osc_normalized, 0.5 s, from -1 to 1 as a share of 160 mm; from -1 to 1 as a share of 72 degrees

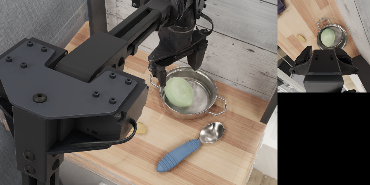R 357 7 107, -1 -4 -100, 85 -52 1, 56. Camera -7 -115 606, 50 26 -83, 46 -89 0

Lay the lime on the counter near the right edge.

[0.076, -0.029, -0.199, 0.008, 0.009, 0.184, -1.00]
